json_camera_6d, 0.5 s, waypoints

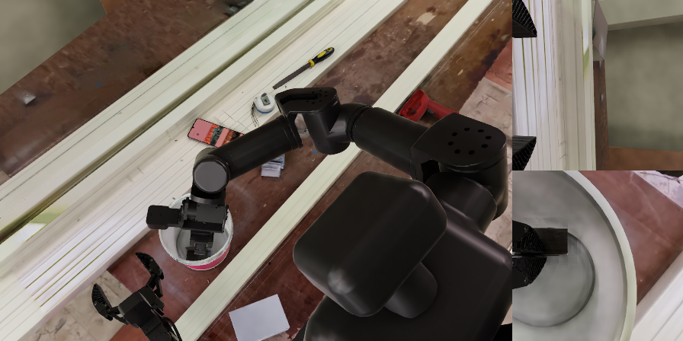R -149 205 1102, -16 49 86, 4 -87 50, 3. L -336 231 990, -63 -56 53, 76 -59 29, 105. Camera 1140, 0 -43 -90
{"right": {"position": [-0.149, 0.205, 1.102], "rotation": [-0.986, -0.113, -0.120, 0.039, -0.866, 0.498], "gripper": 0.003}, "left": {"position": [-0.336, 0.231, 0.990], "rotation": [-0.154, -0.586, -0.795, 0.757, -0.587, 0.286], "gripper": 0.105}}

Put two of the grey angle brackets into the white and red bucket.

{"right": {"position": [-0.149, 0.209, 1.111], "rotation": [-0.987, -0.113, -0.119, 0.039, -0.866, 0.499], "gripper": 0.000}, "left": {"position": [-0.336, 0.231, 0.990], "rotation": [-0.154, -0.586, -0.795, 0.757, -0.587, 0.286], "gripper": 0.105}}
